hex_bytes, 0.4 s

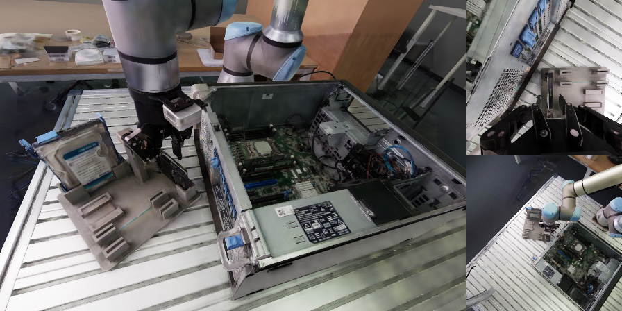R -102 327 294, 0 100 0, -67 0 -74, 45. Camera 414, 9 72 69, 99 -12 0

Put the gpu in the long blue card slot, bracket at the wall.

8028008558107FD7EAF0E
